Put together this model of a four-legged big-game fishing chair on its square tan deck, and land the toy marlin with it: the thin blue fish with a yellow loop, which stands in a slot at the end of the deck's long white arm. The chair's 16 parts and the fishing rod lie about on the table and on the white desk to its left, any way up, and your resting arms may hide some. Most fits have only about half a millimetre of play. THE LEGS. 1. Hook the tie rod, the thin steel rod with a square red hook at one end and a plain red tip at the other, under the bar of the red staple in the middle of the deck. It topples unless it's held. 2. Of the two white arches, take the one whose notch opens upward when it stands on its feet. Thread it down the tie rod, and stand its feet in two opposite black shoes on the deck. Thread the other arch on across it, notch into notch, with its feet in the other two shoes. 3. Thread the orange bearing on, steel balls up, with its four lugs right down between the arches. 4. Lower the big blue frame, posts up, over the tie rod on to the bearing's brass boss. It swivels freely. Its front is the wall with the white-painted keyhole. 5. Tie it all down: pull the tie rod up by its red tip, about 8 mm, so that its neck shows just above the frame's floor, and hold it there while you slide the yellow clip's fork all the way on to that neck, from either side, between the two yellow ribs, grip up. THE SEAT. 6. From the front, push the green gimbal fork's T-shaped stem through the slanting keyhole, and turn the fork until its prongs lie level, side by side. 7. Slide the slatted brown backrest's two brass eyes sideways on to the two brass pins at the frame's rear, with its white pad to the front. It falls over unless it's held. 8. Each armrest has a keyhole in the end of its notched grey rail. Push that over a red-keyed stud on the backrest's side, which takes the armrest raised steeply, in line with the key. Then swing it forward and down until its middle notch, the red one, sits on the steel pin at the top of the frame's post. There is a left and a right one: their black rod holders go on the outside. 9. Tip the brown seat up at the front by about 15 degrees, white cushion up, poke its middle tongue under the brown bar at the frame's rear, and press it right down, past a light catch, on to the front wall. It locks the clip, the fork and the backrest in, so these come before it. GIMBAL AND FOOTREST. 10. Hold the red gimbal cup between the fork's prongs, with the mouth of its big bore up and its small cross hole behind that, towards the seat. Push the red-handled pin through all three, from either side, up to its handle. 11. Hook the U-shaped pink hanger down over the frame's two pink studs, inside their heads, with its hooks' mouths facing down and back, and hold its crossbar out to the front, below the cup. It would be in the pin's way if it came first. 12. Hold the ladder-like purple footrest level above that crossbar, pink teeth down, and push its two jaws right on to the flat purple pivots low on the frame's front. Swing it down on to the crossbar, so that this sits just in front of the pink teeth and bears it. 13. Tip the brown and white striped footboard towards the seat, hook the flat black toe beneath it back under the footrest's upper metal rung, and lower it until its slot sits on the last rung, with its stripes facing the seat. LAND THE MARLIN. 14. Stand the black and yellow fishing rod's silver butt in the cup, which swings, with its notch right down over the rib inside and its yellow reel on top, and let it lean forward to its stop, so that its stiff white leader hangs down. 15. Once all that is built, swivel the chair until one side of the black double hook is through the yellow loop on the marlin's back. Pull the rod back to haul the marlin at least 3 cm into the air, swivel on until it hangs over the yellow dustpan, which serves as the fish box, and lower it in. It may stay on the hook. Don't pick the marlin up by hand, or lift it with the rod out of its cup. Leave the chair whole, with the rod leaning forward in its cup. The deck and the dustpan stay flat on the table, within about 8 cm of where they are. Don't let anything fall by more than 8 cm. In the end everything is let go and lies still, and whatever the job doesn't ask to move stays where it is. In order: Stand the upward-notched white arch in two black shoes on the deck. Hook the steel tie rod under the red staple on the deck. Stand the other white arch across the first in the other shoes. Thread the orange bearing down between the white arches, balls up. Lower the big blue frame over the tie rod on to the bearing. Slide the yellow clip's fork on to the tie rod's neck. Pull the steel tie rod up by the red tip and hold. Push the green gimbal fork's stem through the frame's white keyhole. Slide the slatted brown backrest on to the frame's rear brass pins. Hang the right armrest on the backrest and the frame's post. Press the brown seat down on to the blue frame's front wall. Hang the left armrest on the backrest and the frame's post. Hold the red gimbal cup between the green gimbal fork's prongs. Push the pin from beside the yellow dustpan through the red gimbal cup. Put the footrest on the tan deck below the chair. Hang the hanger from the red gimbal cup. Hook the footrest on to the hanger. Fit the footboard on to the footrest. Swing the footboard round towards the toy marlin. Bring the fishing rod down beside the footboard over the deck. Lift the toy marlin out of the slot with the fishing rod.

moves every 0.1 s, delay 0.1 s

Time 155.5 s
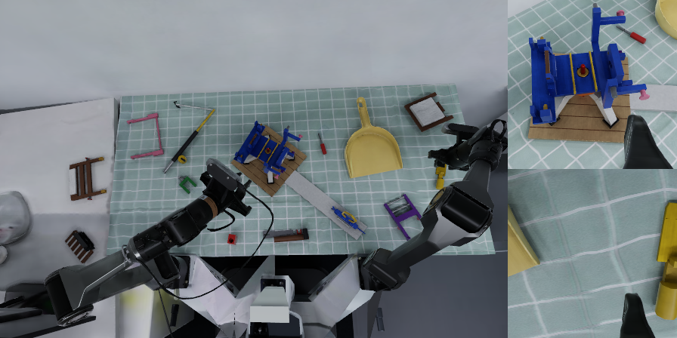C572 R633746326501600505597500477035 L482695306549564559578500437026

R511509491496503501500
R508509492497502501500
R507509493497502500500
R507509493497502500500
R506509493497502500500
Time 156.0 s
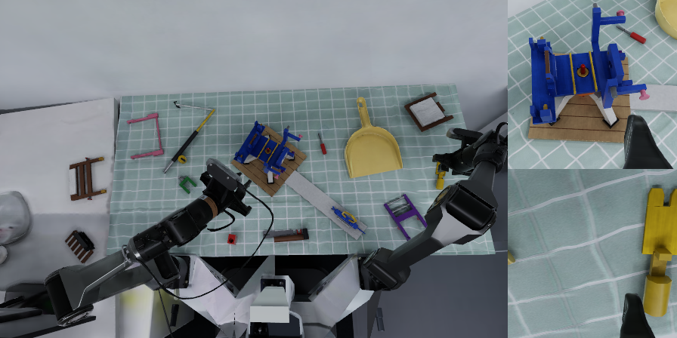C572 R636749323500600503597501474035 L482695306549564559578500437026

R506509493497502500500
R506510494
R505509495
R504507496
R502505496
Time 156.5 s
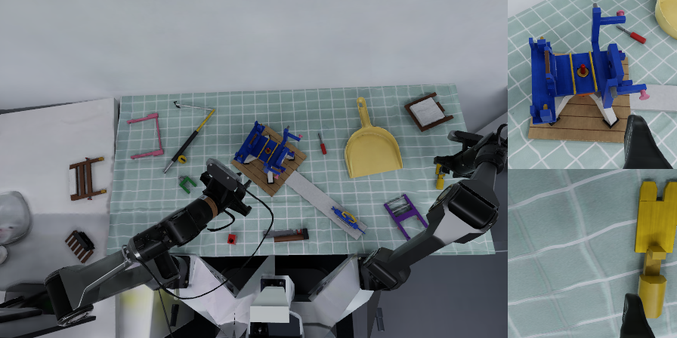C572 R637751322500600501596500473035 L482695306549564559578500437026

R501504496
R501504496
R501503496
R501503497
R501502498
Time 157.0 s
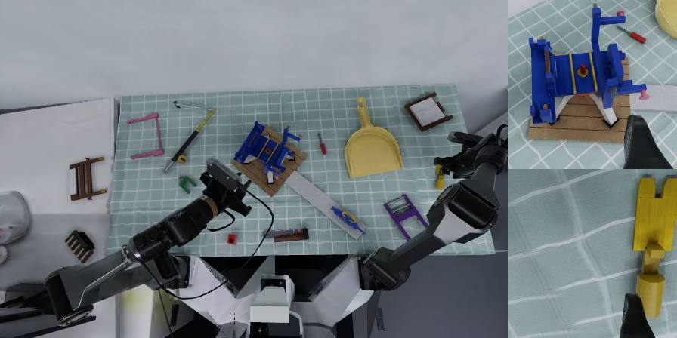C572 R638752321500600500596500473035 L482695306549564559578500437026

hold
hold
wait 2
R503507507500501501500
R505513512
R506514515500501501500
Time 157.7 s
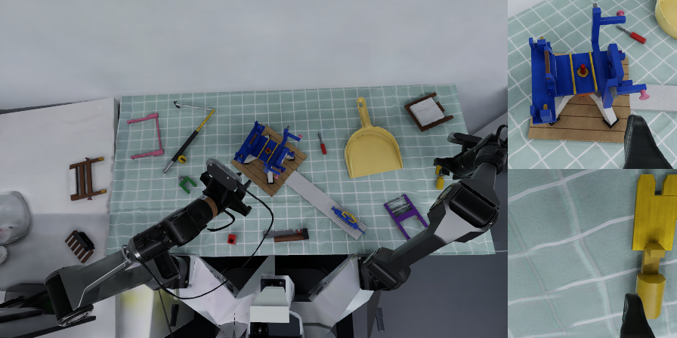C572 R638755321499600499596501472035 L482695306549564559578500437026

R505513513
R502510511
R501509510
R500507509
R499507509
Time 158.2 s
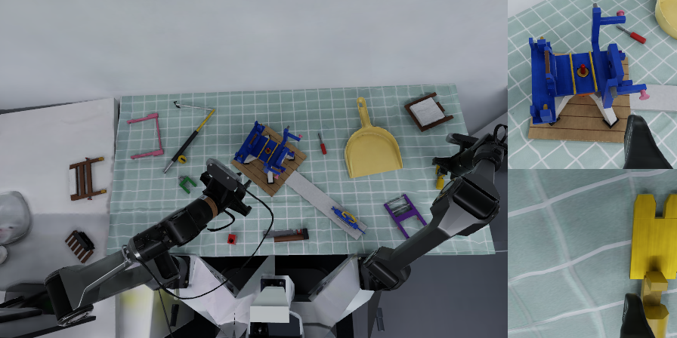C572 R640760323498600498596501471035 L482695306549564559578500437026

R499506508
R498507508
R498506507502500500500
R498504506501500500465
R497501505501500501465
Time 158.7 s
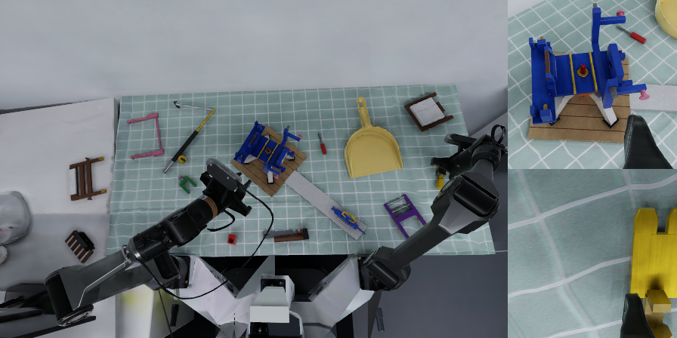C572 R641763324499600499596500470021 L482695306549564559578500437026

R496500504501500501480
R497499504501499501492
R497499504501499501492
R497500504501499501492
R497500504
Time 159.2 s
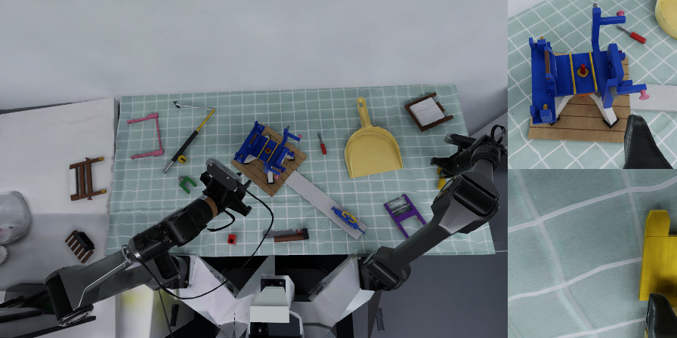C572 R641763324499600499595501470009 L482695306549564559578500437026

R498500503
R499499502
hold
hold
R500494500
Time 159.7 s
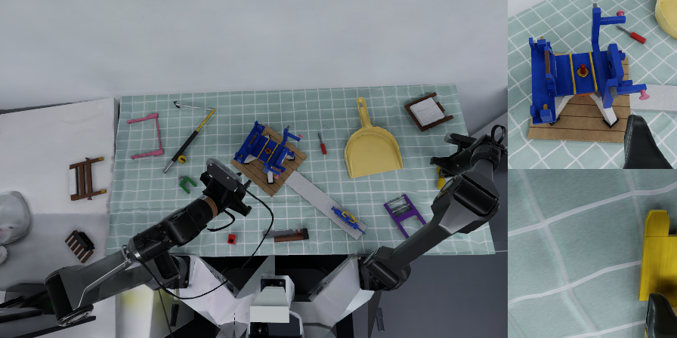C572 R640763325498600500595502470009 L482695306549564559578500437026

R500487500
R501482499
R500477499
R501473499
R502471499
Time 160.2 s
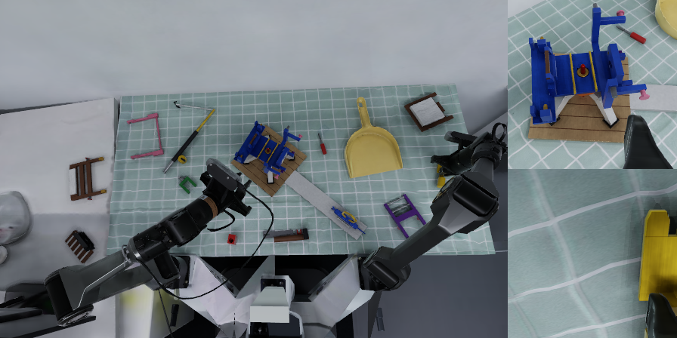C572 R640759326497600499596502471009 L482695306549564559578500437026

R502477499
R502484498
R502489498
R502491498
R503491498
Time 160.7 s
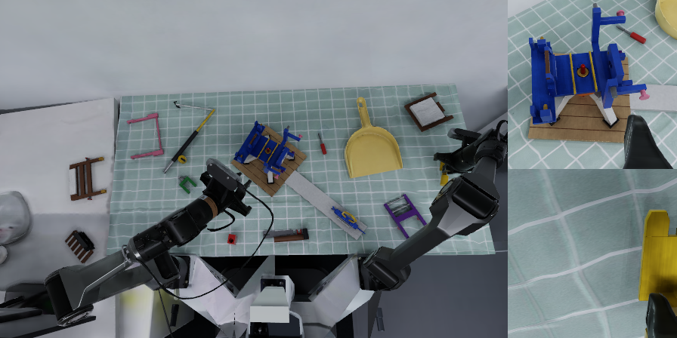C572 R640756326497600499596502471009 L482695306549564559578500437026

R503491499
R502493499
R502495498
R502498498
R502500498
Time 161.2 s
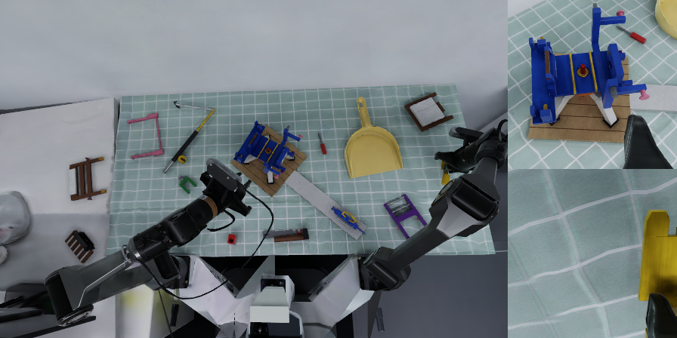C572 R640754326498600501596502471009 L482695306549564559578500437026

R501501498
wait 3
R495494507501502500492 L494499510501499503500
R490488515502502500492 L488498520503498506500
R482485527504503501492 L483497529503498509517
R475484535506503501492 L481496533503498510517
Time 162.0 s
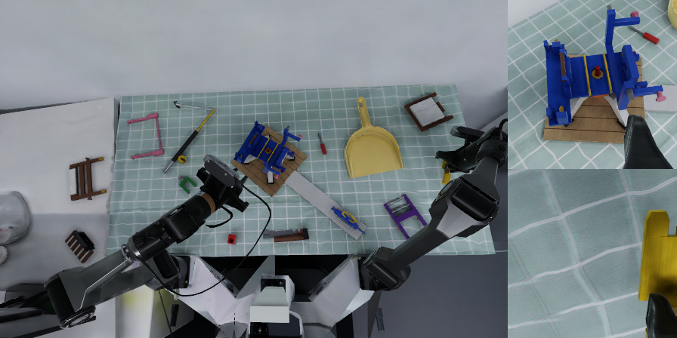C572 R639751328499600501595502469009 L478695311544564563579506439034

R472486537506503501492 L481497532502498510509
R469488537506503502492 L480498532501498510500
R467488537507503503492 L479499532501499509500
R466489537507504503492 L478499532501499509500
R475492526505503502492 L486499521500500506500
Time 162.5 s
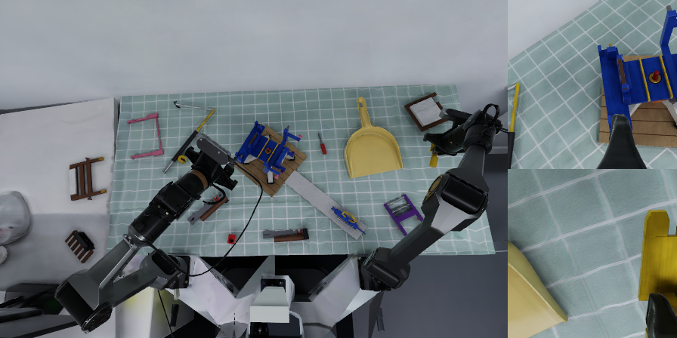C572 R628747342497600509594505467009 L468694325533567566578520441043

R475492526505503502492 L487500521500500505500
R471491528506503503492 L485502524500500505500
R466489533507504504492 L481503530500500506500
R473492525505503503492 L488501522500500504500
R471492524505502504492 L494503519501501502500
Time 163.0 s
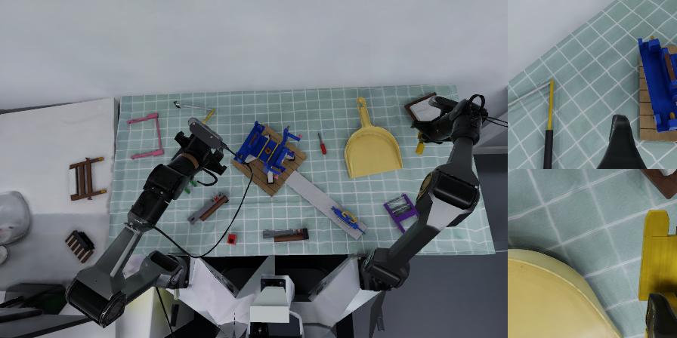C572 R618744352495599515593510464010 L460695334526570567577527442043

R467493524505502504492 L498505518501500501500
R462492528506503505492 L498507522
R470494522504502504492 L499504517
R469493522505502504492 L502500510
R466492523505503504492 L504496506
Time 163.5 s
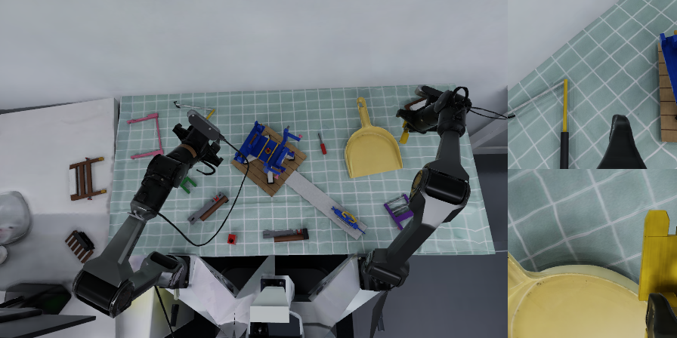C572 R608742358492598519592515463009 L459699339524571567576529442043

R461492525506504505492 L504496504
R470493521505503504492 L504496504
R468493521505502505492 L504497504
R465492522505502505492 L503497503
R459491523506503506492 L502498502
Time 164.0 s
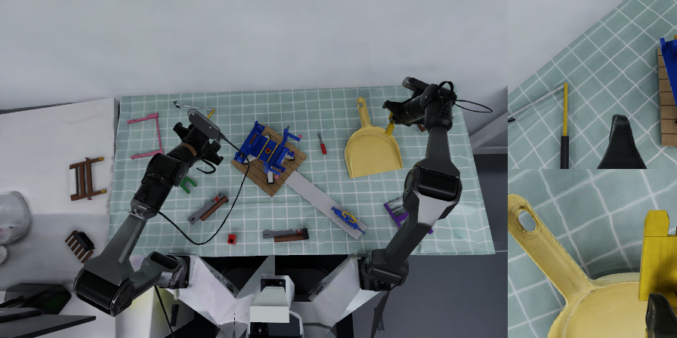C572 R597739365488597523590520461009 L459698340525570567576529442043

R468495518504502505492
R466495517504502506492
R463494518504503506492
R457494519504503507492
R466496516504502505492
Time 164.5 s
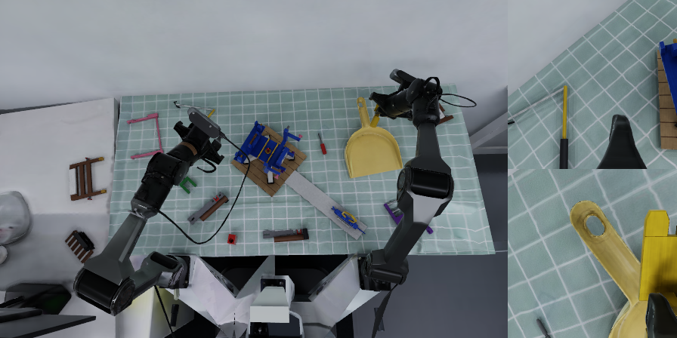C572 R583735371483594528587528460009 L460698341525570567576528442043

R464496514504502506492
R461496514503502507492
R456493516503503508492
R466495513503502506492
R464496511503502507492
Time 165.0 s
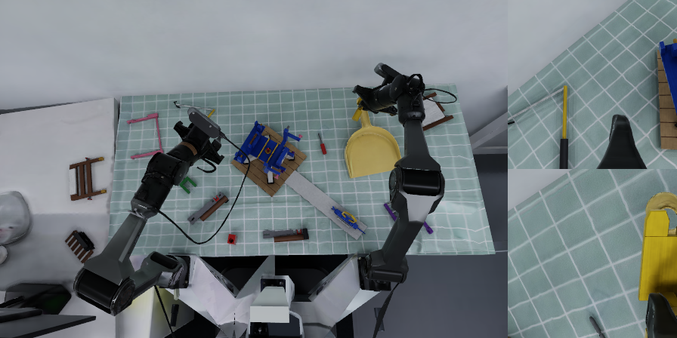C572 R569732375477592532584535459010 L460698341525570567576528442043

R460496510502502507492
R455493511503502508492
R464495510502502506492
R463495508502501507492
R459495507502502508492
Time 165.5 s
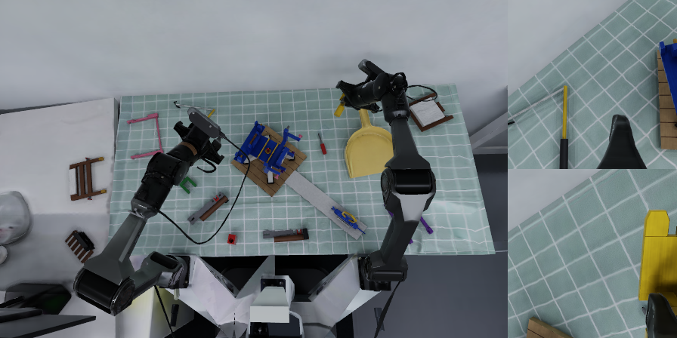C572 R557729377471590534581541459010 L460698341525570567576528442043

R454493507502502509492
R464495507502502507492
R463494505501501507492
R459494504501501508492
R454493503501502509492
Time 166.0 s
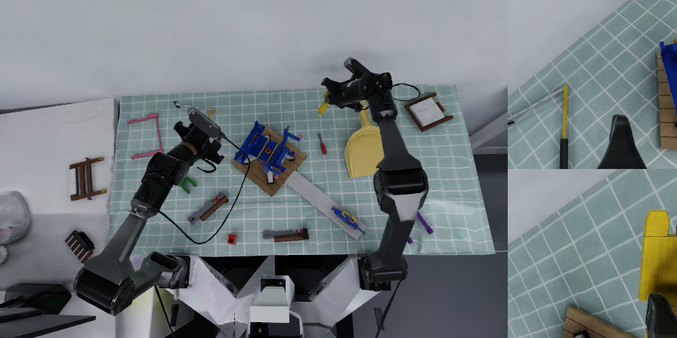C572 R543726378465587535577548458010 L460698341525570567576528442043

R464496503500502507492
R462495501500501508492
R459494500500501508492
R454492499500501510492
R463494500500501507492
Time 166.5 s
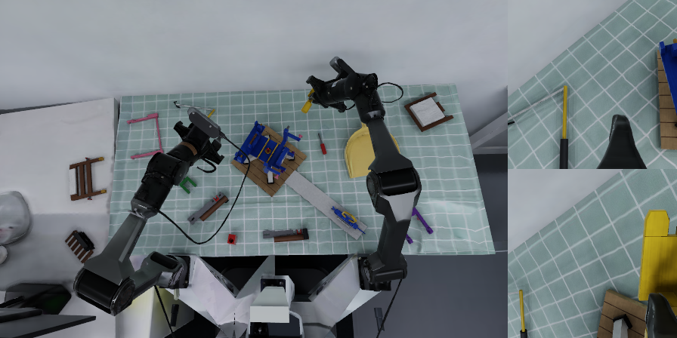C572 R530723378458584535572554457010 L460698341525570567576528442043

R462494498500501508492
R459493497499501508492
R454492496499502510492
R464494497499501508492
R463494495499501508492
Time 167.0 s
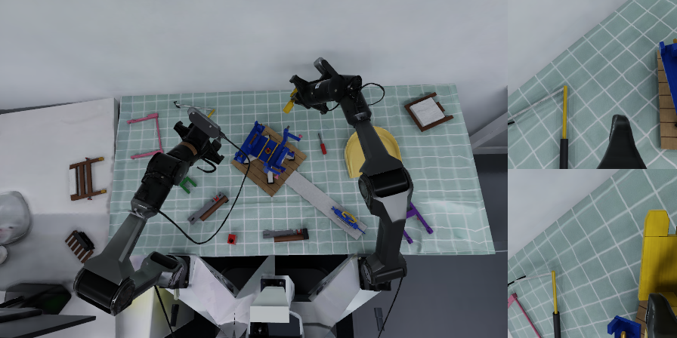C572 R514719375450580534567560456010 L460698341525570567576528442043

R460492493499501508492
R455491492498501510492
R464493494499501508492
R464493492498500508492
R461492490497500508492
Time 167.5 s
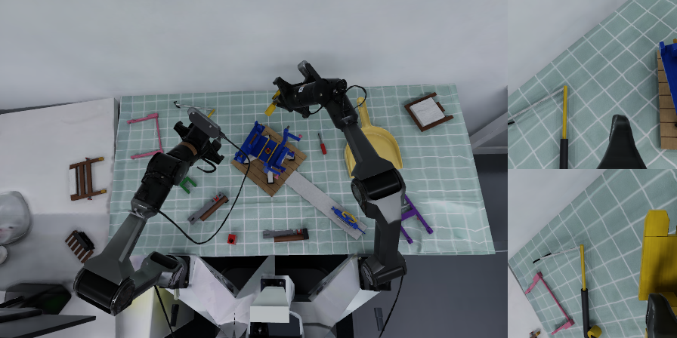C572 R502716371444576532561564454010 L460698341525570567576528442043

R456490488497501510492
R465494490498501508492
R464494488497500508492
R462491486497500508492
R458489483496500509492
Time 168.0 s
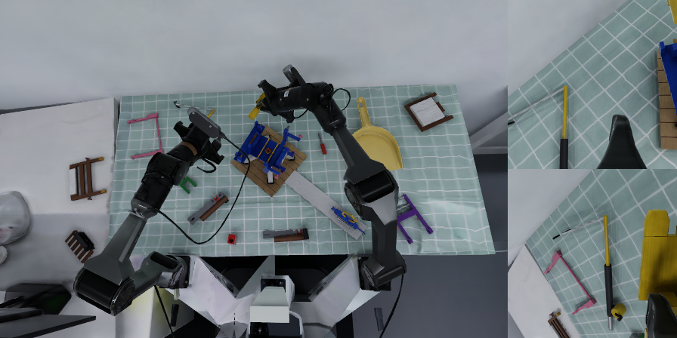C572 R490713367438572530556568452010 L460698341525570567576528442043

R467492487497500507492
R467493486496500508492
R468494487496501508492
R469493487496501508492
R470493488497501507492
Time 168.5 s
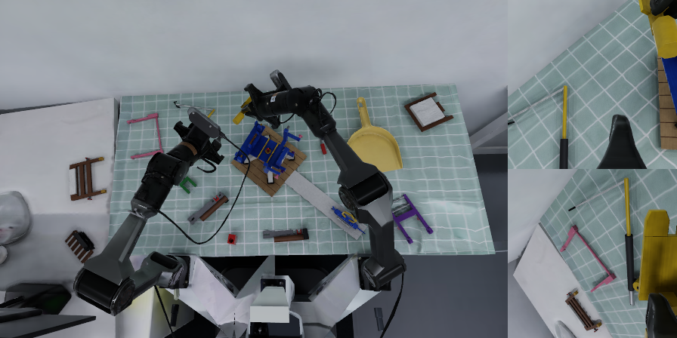C572 R479709361433569527551569449010 L460698341525570567576528442043

R476495491498500505492
R480496493498500505492
R482497494498500505492
R483498494498501504492
R483498495498501504492
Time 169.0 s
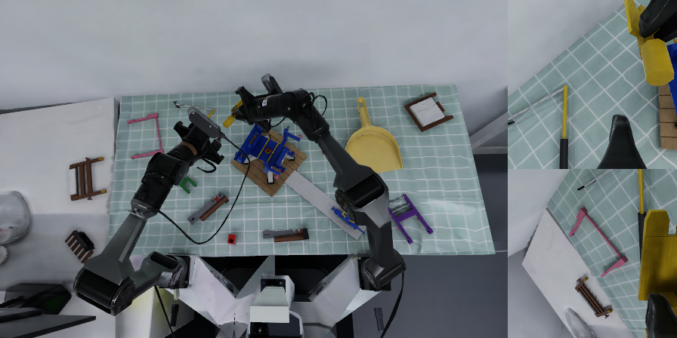C572 R473707357429567525548570447010 L460698341525570567576528442043

R484498495498500504492
R485498496499500504492
R485498495499500504492
R486499496499501503492
R489500497499501503492
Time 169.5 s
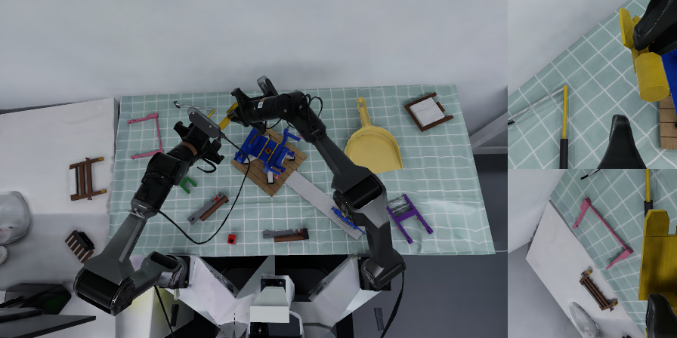C572 R470706355428565523546571446010 L460698341525570567576528442043

R491500499
R493500501
R493501500
R493501500
R494501500
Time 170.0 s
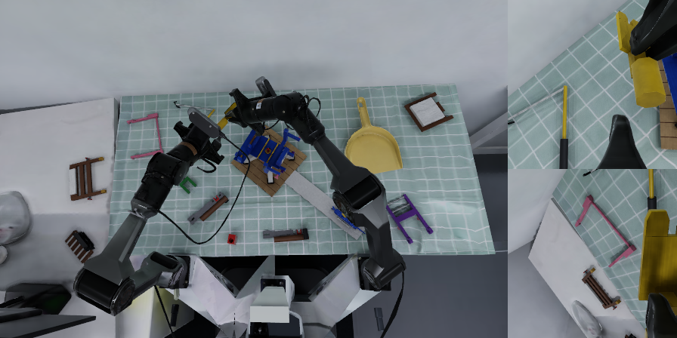C572 R469706355427564524545571446010 L460698341525570567576528442043

R496502499
R498502500
hold
hold
hold
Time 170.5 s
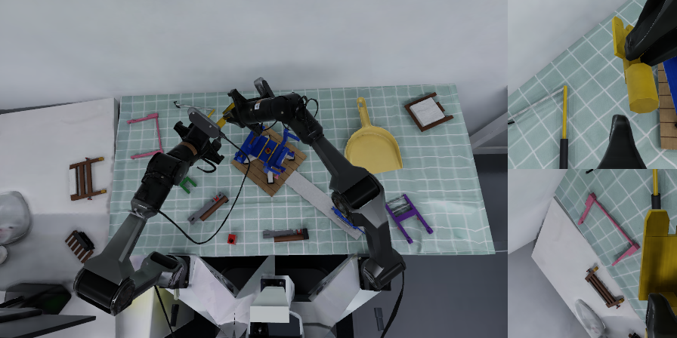C572 R467706355427564524544571446010 L460698341525570567576528442043

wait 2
L502505508500501501500
L505509514
L506511517501501502500
L505507512
L503505510
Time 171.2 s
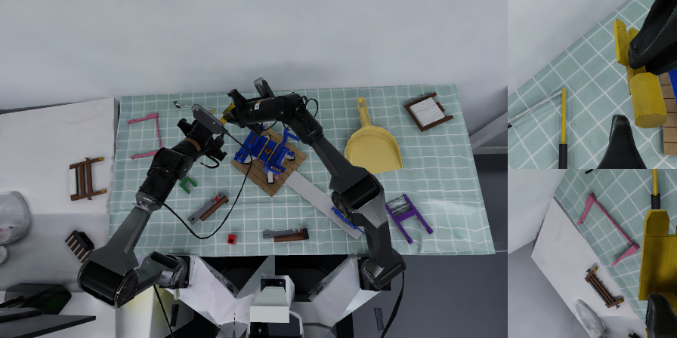C572 R467706355427564524544571446010 L461701345525570566576528441043

L502505509
L502505509
L501504506
L501503506
L501504506
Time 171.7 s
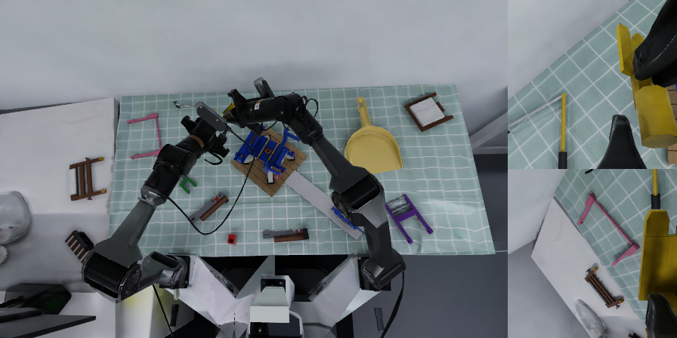C572 R467706355427564524544571446010 L462703347525570567576529441043

L502505507
L502505507
L501503505
L500501503501501501460
L499499502501501501460
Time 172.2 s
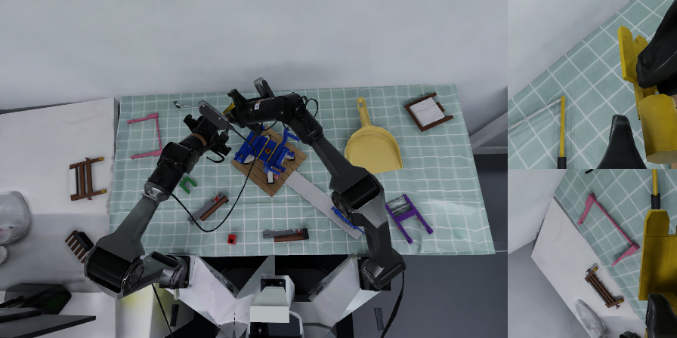C572 R467706355427564524544571446010 L463705349525570567576529441036

L499499501501501501471
L500499501501501501480
L500499501501501501480
L500499501501501500480
hold
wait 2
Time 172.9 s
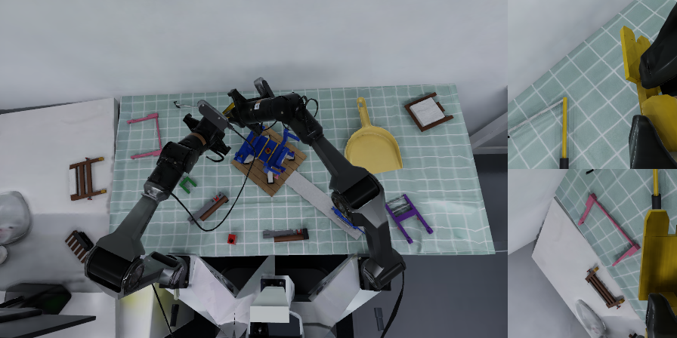C572 R467706355426563524544572446010 L463705349525570567575529441021

hold
R500500499500499500514
R500500499500499500514
R500500499500499499511
hold
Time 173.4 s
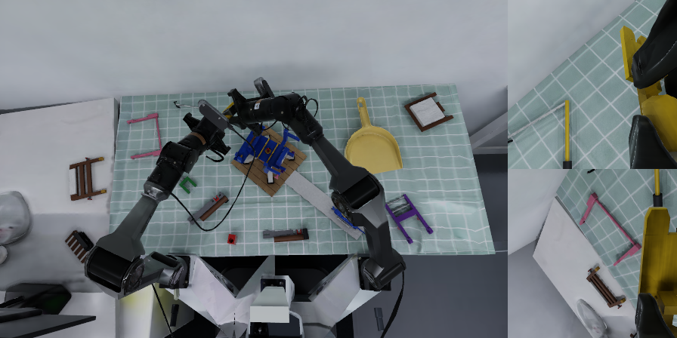C572 R467706355426563524544572446022 L463705350526569568574531440021

R500502499 L500501498
R501504500 L500501498
R506499500499501499500
R510494501500501500500
R514489499
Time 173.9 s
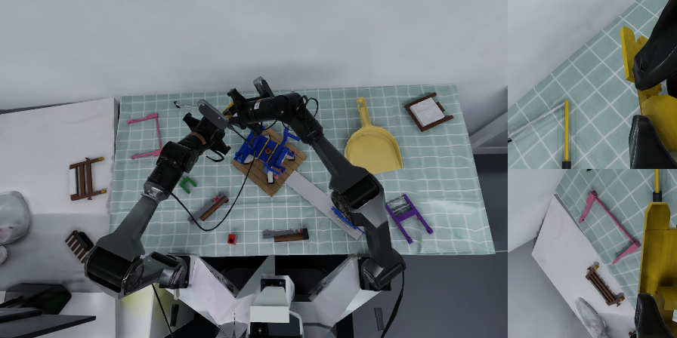C572 R467705355426563523544571446022 L463705350526569568575530441021

R518485497
R520482496
R519481495
R522480492501500499500
R526478490502499497500
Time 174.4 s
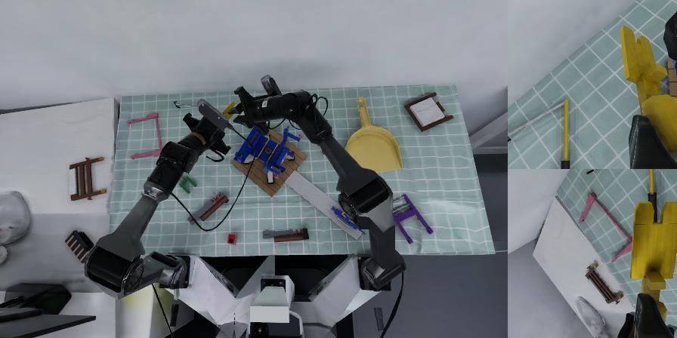C572 R473701354427564524544571446022 L463705350525569567575530441021

R530481486505497492500 L495490489501498497490
R534485485509495487500 L491480479501496493490
R527492489508495488500 L492480480501496493490
R522497492507495488500 L492480477501495491490
R519502493506495488500 L490481472501495489490
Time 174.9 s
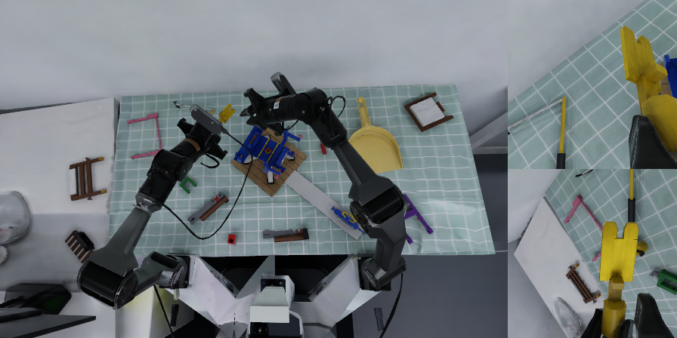C572 R482695349433570524555569453022 L461699344528567569578526444021

R519503492507495487500 L488478467502494487490
R514499494506496491500 L491483476501496490490
R512501494506495490500 L492485475501496489490
R511504492507493489500 L491486470501495487490
R512506491507492488500 L490485465501495486490
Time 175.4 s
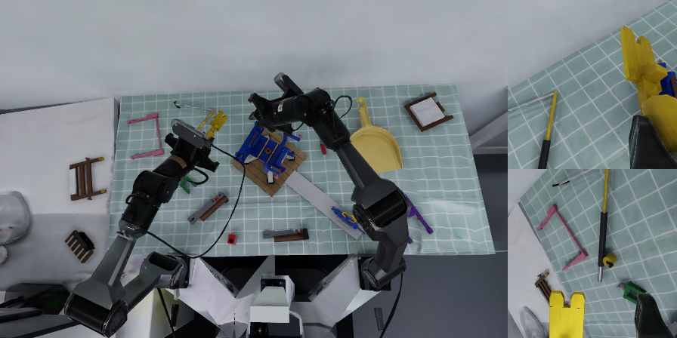C572 R488697347442577525567563461022 L457691333533560573585515449021

R513508492508490486500 L491488462502494483490
R513512492508489484500 L492492460502494480490
R510510493507491487500 L494496471501495484490
R509512493507490487500 L496500477501494483490
R509514494507488486500 L497504479502493480490
